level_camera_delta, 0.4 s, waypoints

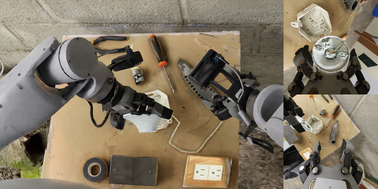R -4 812 265, -54 71 46, 65 0 76, 67. L -157 857 222, 47 85 -24, 86 -50 -6, 115. Camera 956, -19 93 30, 98 20 0

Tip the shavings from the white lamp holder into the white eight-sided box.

R500500500500500500501 L503500512477485498494
